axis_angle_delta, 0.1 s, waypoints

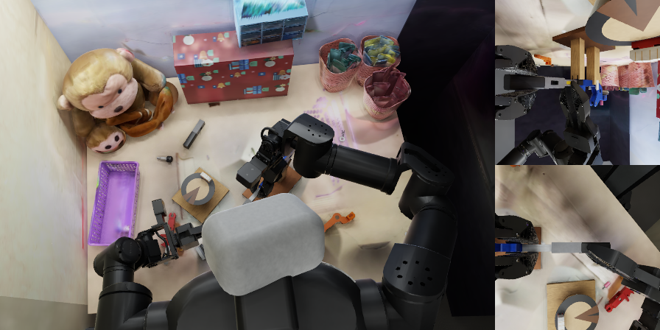R 350 -27 126, -24 25 -94, 71 70 0, 12. L 280 47 119, 26 -97 -1, -2 -1 100, 22. Camera 6 15 1266, 35 -2 -93, -10 -99 -2

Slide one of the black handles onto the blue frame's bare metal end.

right position: 0.0 -0.1 0.0; rotation: 0.20 0.62 -0.76 0.8; gripper: 0.0
left position: 0.8 -0.5 0.0; rotation: 0.75 -0.62 -0.22 0.6; gripper: 0.0
